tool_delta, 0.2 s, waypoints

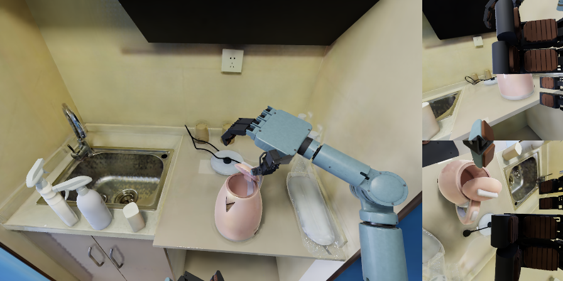R 97 365 388, -13 97 20, 45 24 -86, 92, tips -78 -58 118, -100 -163 117, -76 -175 113, -14 -81 61, 6 -92 53. L -59 574 167, -16 17 97, 98 -8 17, 94, tips -76 62 115, -96 168 113, -72 181 110, -12 82 60, 8 92 53. Base. Camera 686, 0 63 78, 100 0 0

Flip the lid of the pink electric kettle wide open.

R497501507500500500501t499500500i500501500m500501500r500500500l500500500 L500500500500500500503t500501500i500500500m500500500r500500500l500500500 B500500500
